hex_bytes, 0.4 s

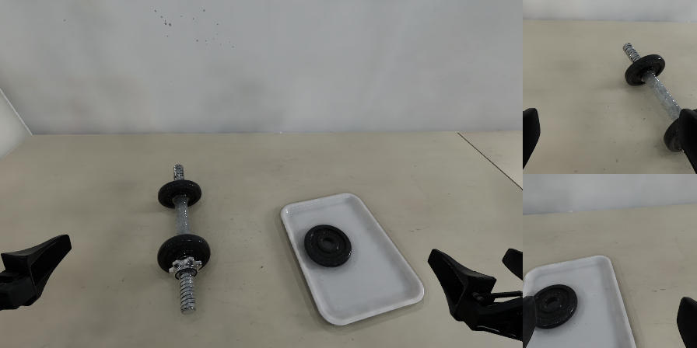R 264 293 162, -11 36 93, 99 12 7, 100. L -292 267 171, 9 43 90, 100 -5 -8, 100. Camera 471, 0 67 74, 100 1 0

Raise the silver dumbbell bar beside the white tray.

8008008008008008000008818D794A77D47862D000
